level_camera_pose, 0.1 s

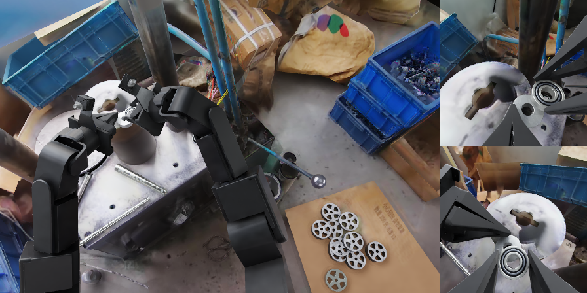R -207 624 373, -81 53 25, 29 0 96, 34. L -252 641 370, 36 44 82, 92 1 -40, 0. Base. Camera 920, 0 91 41, 100 0 0
R448656343419553525529500596034 L437660342536544582592501460000 B500500500

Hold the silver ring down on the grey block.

R447657345420554525530500595020 L436661343535545582592501461000
